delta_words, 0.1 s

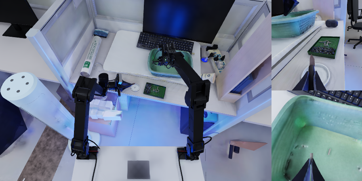R 195 787 703, -11 78 61, 98 0 17, 4. L -26 882 569, 99 10 14, 13 7 -99, 11. Camera 873, 2 86 51, 100 -2 0

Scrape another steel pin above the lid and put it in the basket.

R right 21 down 20 away 15 tipnear 1 cw 2 close 4 L right 0 tipaway 0 close 11
